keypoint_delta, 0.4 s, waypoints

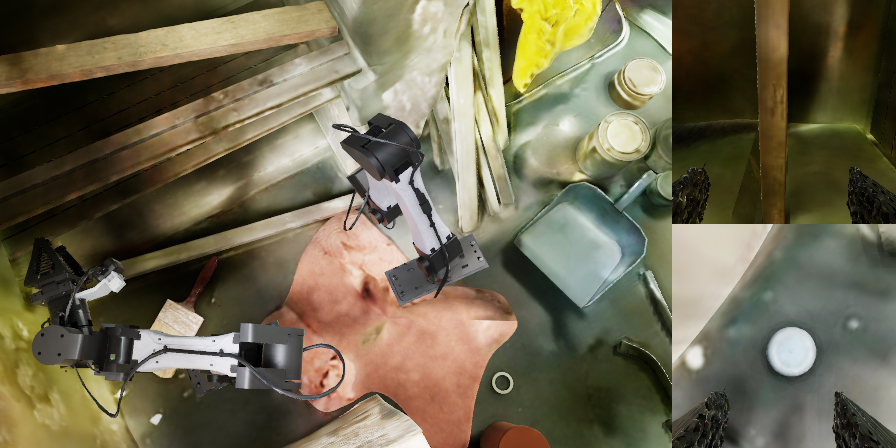R 142 1459 449, 23 82 52, 89 4 -45, 54. L -467 992 197, -36 -1 93, -1 100 0, 69. Camera 1513, 0 97 23, 100 0 0

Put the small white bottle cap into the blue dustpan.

R505505496518502495507496493 L500500500499505500499496500
